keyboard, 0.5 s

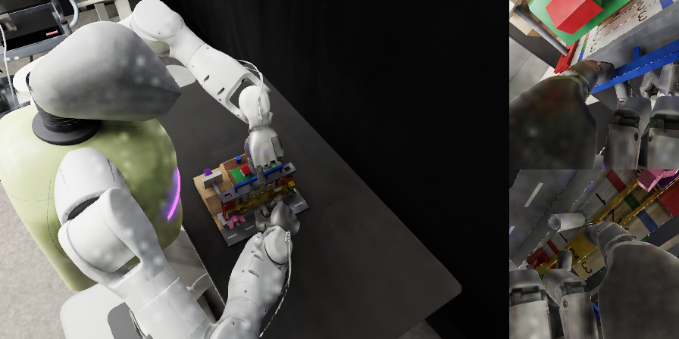R 37 952 575, -34 69 64, -88 2 -48, 26, tips -42 -75 199, -38 -108 198, -20 -74 103, 1 -77 96, 20 -84 87. L 11 859 620, -1 100 -5, 55 -3 -83, 8, tips -40 84 194, -39 99 193, -20 74 102, 0 76 96, 18 82 86. Camera 1023, 0 80 60, 100 0 0

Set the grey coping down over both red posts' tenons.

R> z2 L> a2 f6 k1 e1 l1 x8
